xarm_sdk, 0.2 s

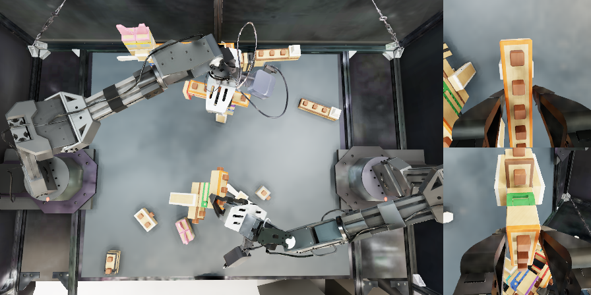R -49 -2 161, 34 69 -64, 17 62 76, 31. L 214 -20 184, -4 -18 -98, -97 24 0, 31. Camera 0 0 850, 11 -2 -99, 0 -100 2
right.set_servo_cartesian([-48.9, -2.2, 160.6, 130.0, 5.5, 158.1])
right.set_gripper_position(483)
left.set_servo_cartesian([213.7, -20.1, 183.8, -179.9, -10.6, -104.0])
left.set_gripper_position(492)

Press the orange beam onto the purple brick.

right.set_servo_cartesian([-49.1, -2.1, 160.5, 130.0, 5.5, 158.2])
right.set_gripper_position(0)
left.set_servo_cartesian([212.6, -18.5, 178.0, -180.5, -9.9, -104.2])
left.set_gripper_position(0)
